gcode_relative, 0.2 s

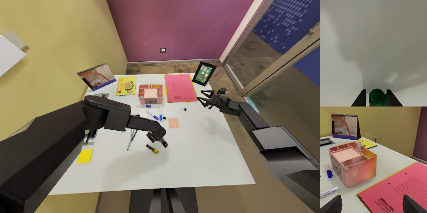R 568 -230 199, 57 82 -7, 82 -57 0, 59. L 372 78 13, 24 24 -94, -70 72 1, 20. Base. Camera 219 26 661, 50 1 -87, 0 -100 0

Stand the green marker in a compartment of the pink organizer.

T1 G91 G1 X0.0 Y0.0 Z0.0 A0.0 B0.0 C0.0 S60.2
T2 G91 G1 X0.4 Y1.2 Z0.0 A0.0 B-0.1 C0.1 S15.4
